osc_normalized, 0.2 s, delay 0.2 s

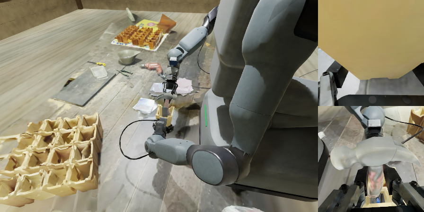R 259 -44 239, 4 85 -52, 100 -5 1, 26. L 269 -36 47, -2 -86 -50, -100 3 -1, 85. Camera 198 572 809, 12 -70 -70, -98 -17 0

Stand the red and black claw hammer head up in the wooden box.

[-0.004, -0.003, -0.032, 0.000, 0.000, 0.000, 1.00, 0.000, 0.000, 0.000, 0.000, 0.000, 0.000, 0.13]
